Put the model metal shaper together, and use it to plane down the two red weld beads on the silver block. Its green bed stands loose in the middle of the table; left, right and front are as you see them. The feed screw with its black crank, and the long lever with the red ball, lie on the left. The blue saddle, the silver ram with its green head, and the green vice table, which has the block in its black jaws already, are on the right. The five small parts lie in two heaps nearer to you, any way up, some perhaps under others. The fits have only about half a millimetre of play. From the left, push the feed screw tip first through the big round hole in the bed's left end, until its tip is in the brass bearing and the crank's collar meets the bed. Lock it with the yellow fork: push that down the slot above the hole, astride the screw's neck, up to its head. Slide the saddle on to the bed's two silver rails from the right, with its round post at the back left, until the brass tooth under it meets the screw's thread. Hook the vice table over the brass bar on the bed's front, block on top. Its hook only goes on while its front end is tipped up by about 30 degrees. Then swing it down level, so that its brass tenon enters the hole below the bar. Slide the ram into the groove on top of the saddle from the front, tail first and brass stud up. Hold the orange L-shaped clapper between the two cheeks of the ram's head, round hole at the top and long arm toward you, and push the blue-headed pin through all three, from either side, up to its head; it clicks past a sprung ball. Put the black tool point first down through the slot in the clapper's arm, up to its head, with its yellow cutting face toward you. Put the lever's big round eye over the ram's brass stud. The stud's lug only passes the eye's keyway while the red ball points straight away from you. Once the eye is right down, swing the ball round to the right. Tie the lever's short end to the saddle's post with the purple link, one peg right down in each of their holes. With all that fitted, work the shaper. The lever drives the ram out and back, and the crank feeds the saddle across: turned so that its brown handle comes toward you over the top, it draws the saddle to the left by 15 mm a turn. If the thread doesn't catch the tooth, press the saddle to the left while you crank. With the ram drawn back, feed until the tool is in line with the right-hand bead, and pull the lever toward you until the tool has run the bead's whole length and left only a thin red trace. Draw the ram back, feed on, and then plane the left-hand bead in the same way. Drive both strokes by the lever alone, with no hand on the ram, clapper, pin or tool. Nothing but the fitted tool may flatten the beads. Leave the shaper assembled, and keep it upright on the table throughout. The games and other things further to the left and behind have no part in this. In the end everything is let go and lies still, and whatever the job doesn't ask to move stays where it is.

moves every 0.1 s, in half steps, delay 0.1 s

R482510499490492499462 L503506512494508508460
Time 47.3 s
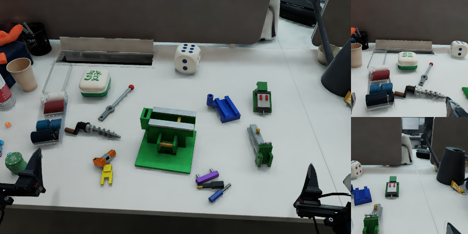C547 R576607322512499599599500488089 L423607334509500600600497491089

R462520496482486497462 L505514524489518519460
R427538492464472492475 L514516541484538533473
R405552487449464489494 L523512555482552545491
R391564483439456485500 L527514563481560551500
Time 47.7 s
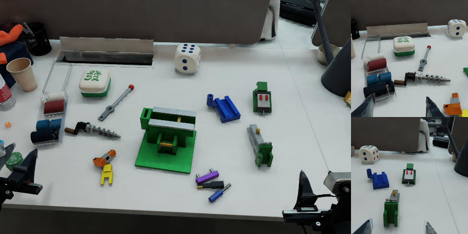C547 R565611321497515599600497504051 L423613339521516596597507478049

R387568482437456485500 L527516565481562555500
R393562483443458487500 L523526563477560557500
R399554485447462489500 L521538559473560557500
R417542488458470492500 L521544555471560556500
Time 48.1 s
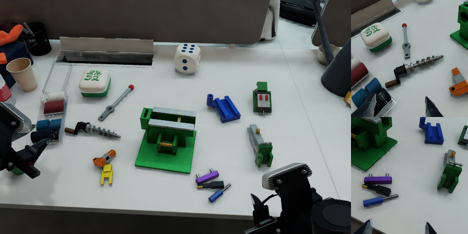C547 R545622318474549583594494533051 L426617351542539582580526447048

R433532489466474496500 L521544553469560554500
R456520492478482497500 L519544551467558554500
R466512494484488499500 L514546549467558556500
R482506497492494498500 L512546545465558554500
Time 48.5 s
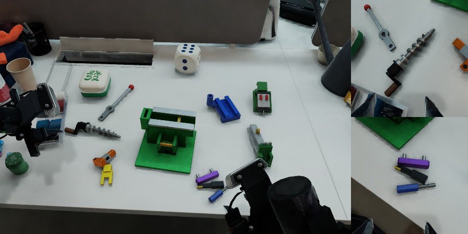C547 R531630316463570562586499551051 L429625366548572550539534414048

R494500498 L510544546465556554500
L510542542465554552500
L508540540465554552500
L505532528468546544500
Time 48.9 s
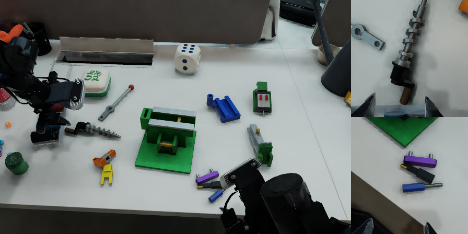C547 R530631316463571560585500553051 L431632377534591523502524403048

L503524516474538535500
L500514504479526523500
L500508500483518517500
L500502492488510509500
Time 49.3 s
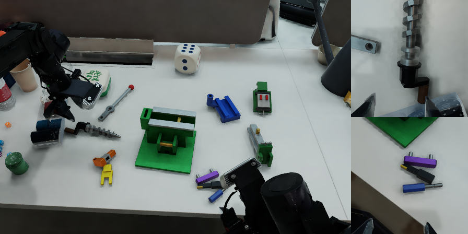C547 R530630316463571560585500553051 L431638385515599503474507404048

L501498486492506502500
L501494488
L501494490
L501496490
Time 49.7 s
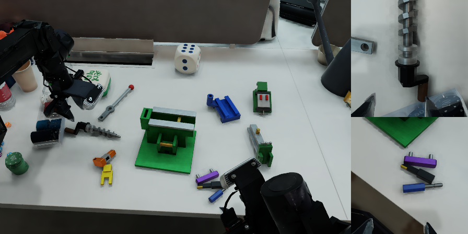C547 R530630316463571559585500553051 L431638385511599499470503405048

L501498490
L502498492
L502498496
L502498498
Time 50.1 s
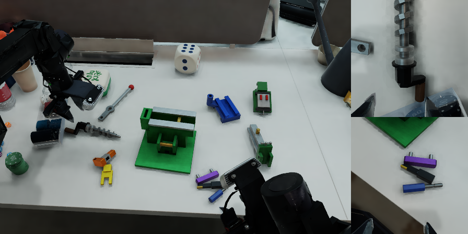C547 R530630316463571559585500553051 L431638384511599498470501405048

L502498498
hold
hold
hold
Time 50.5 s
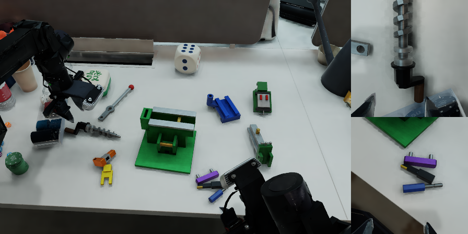C547 R530630316463571559585500553051 L431638384511599497470501405048

L504518498504500500500
L508536498
L510538503508500498500
L510530507508500498500
L508512510508500498500
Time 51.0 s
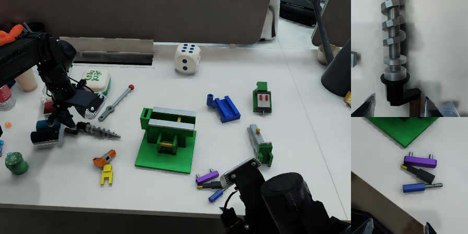C547 R530630316463571559585500553051 L432645382512599497469501405048

L506508508506500498500
L506510506
L506514506
L506514506
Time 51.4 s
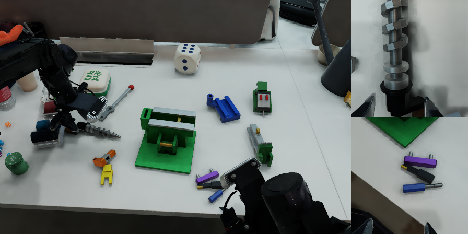C547 R530630316463571559585500553051 L433647383513599499469504405048

L506516504
L506516504
L504514504
L504510504502498500460
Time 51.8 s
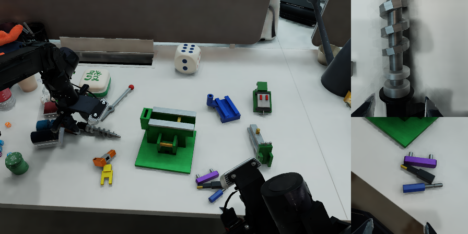C547 R530630316463571559585500553051 L433649383513599500469504405048

L504508502500498500460
L504504502500498500466
L502502502500500500477
L502502502500500500477
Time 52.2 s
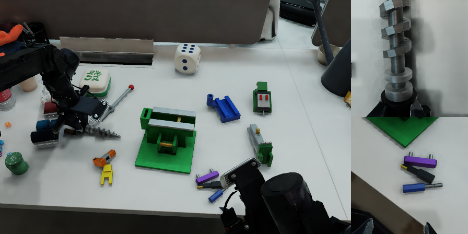C547 R530630316463571559585500553051 L433650383513599500469505405024

L502502502500500500477
L502502502
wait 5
L500482500
L500462500
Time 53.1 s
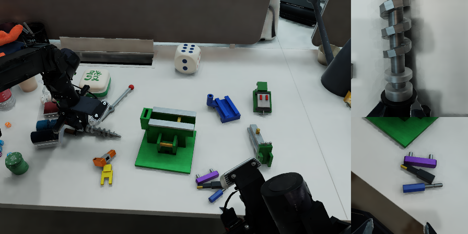C547 R530630316463571559585500553051 L434650383513599500469505405024

L506442498506496498490
L512434495510492496490
L528430497521486489490
L540434498529482485490
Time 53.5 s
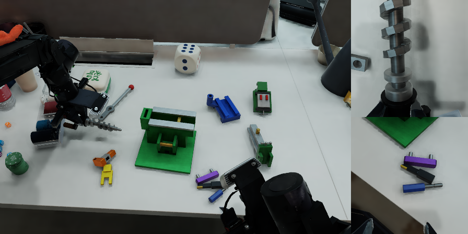C547 R530630316463571559585500553051 L435644383514599503471507405024

L548446504527484483490
L547456510525486485490
L540472506515492489490
L536480502510496494490
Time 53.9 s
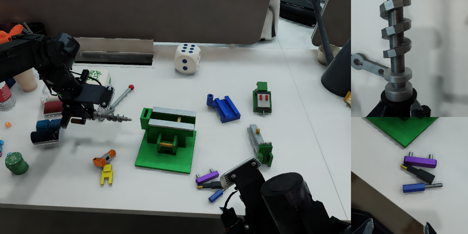C547 R530630316463571559585500553051 L443635382520596519482523404024

L528484503506498496490
L520484501
L508484506506498498490
L502484506506498500490
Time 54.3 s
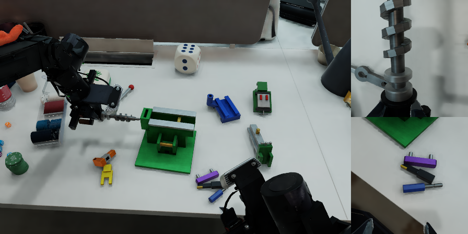C547 R530630316463571559585500553051 L448635381521596520483524404024

L500484506506498500490
L498484506
L498484506
L498484506
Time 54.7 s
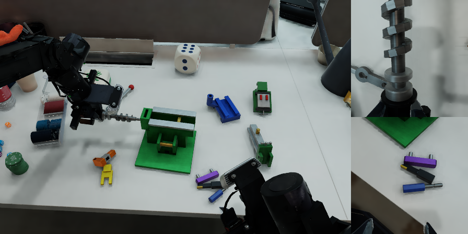C547 R530630316463571559585500553051 L448635382521596520483524404024

L498488506
L498494504
hold
hold
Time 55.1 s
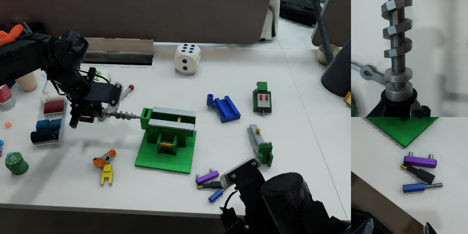C547 R530630316463571559585500553051 L448633382521595522484526405024

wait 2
L504498500500502498490
L508496498
L512498497500504496490
L514500499500504496490
L522502497
L528504495
L532506492
L528508491
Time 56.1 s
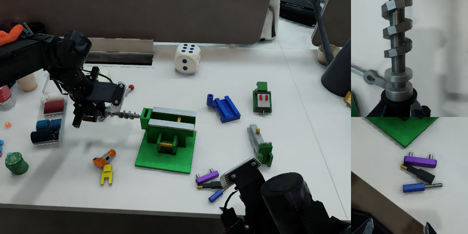C547 R530630316463571559585500553051 L451633382522595523483527405024

L522508493
L516504495
L512502495
L510502494
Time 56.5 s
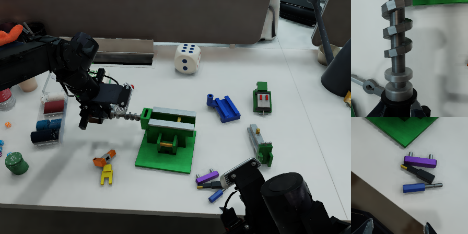C547 R530630316463571559585500553051 L455633381523595523483527405024

L510498496
L510494496
L510494499
L510494501
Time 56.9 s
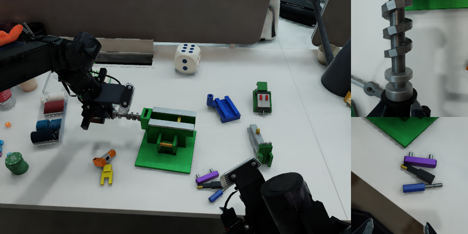C547 R530630316463571559585500553051 L456633381523595523483527405024

L512500503
L516508505
L518516499
L520516495
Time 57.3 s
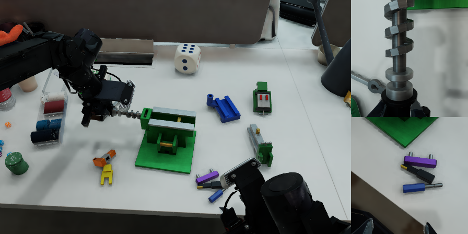C547 R530630316463571559585500553051 L456631382522595523483527405024

L522512493
L524510491498504494490
L530504492498504494490
L534502492498504494490
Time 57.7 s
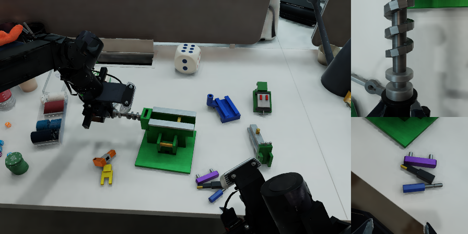C547 R530630316463571559585500553051 L456633381521595523484527405024

L532502492498504494490
L532504492498506492490
L532502494498506492490
L532502494500506492490
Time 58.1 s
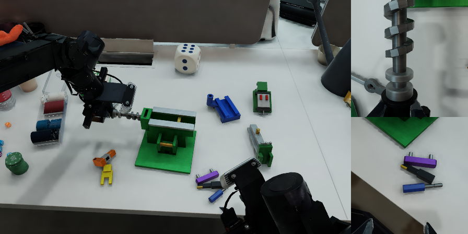C547 R530630316463571559585500553051 L456632381519595523484526405024

L532504494498506492490
L534504494497506490490
L532504494497506490490
L532502494499506490490
L532502494499506490490
L532502494499506490490
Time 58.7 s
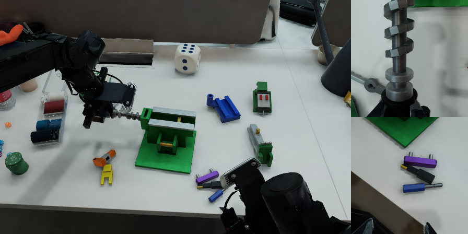C547 R530630316463571559585500553051 L456633381519595523484526405024

L532502494499506490490
L532500494499506490490
L532500494497508490490
L530500494497508490490
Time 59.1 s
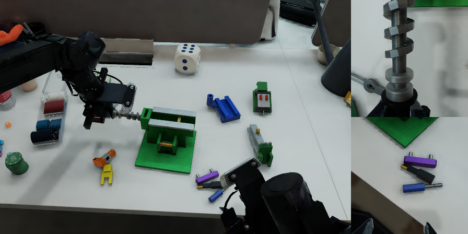C547 R530630316463571559585500553051 L456633381519595523485526405024

L530500494499508490490
L532500494499508490490
L532500494499508490490
L532498494499508490490
L530498494499508490490
L524498497500506494490
L516500497500504496490
L510500499500506496490
L504500502500508494490
L498502502500506492490
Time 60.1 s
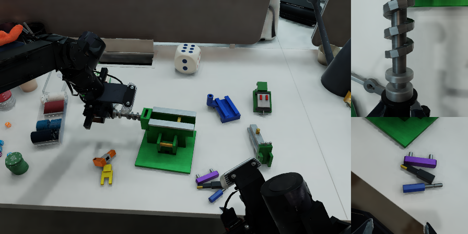C547 R530630316463571559585500553051 L456633381519595523484526405024

L492504500497502488490
L486502499498498492490
L478500497498496498490
L470496500500496506490
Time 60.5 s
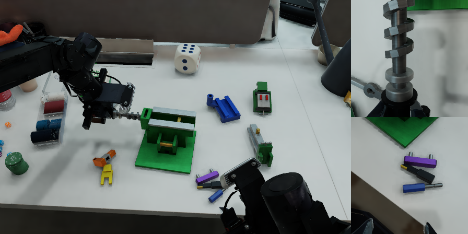C547 R530630316463571559585500553051 L456634382524594523484527405024

L464494502500498508490
L460496504500500508490
L454498506498500508490
L456500506498500508490
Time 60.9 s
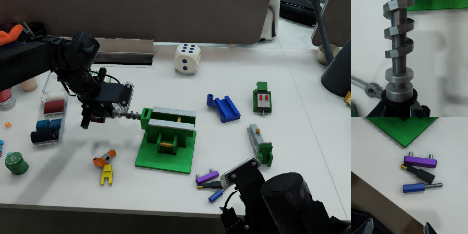C547 R530630316463571559585500553051 L456633382525594523482527405024

L456504504498496508490
L454508502498492506490
L458508500498492506490
L462506500498494508490
